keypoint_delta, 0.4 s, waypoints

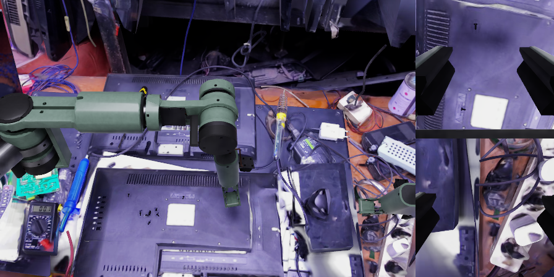R 403 844 366, 1 97 24, 100 1 -8, 75. L 49 797 405, 10 99 1, 13 0 -99, 52. Camera 967, 0 83 56, 100 0 0

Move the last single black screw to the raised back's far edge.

done
